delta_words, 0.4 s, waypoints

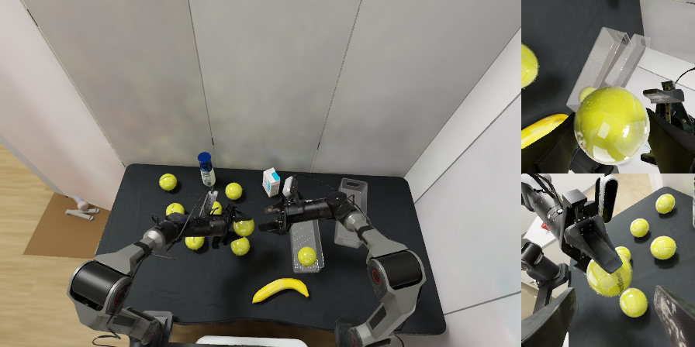R 33 839 392, -91 42 0, 21 45 87, 74. L -34 874 382, 81 53 25, 36 -79 49, 64. Camera 1060, 2 83 55, 100 -2 0

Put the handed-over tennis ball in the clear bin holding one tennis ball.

R left 2 up 1 away 1 tipleft 1 close 1 L right 3 up 10 away 5 tipaway 1 tipright 2 close 15
